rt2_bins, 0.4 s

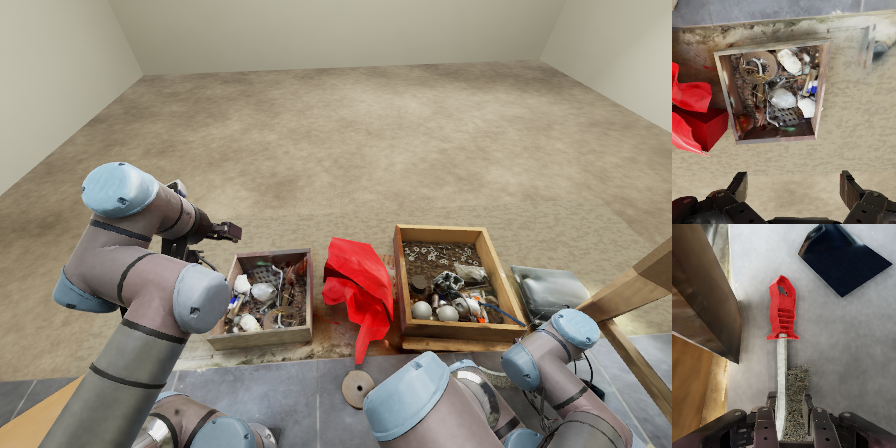R 215 -432 53, 1 -8 -100, -100 -9 0, 28. L 375 370 423, 48 1 -88, -3 100 0, 87. Camera -47 60 922, 69 4 -72, 4 -100 -2

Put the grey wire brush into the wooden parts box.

0 127 126 126 128 128 128 132 128 128 128 128 128 128 1
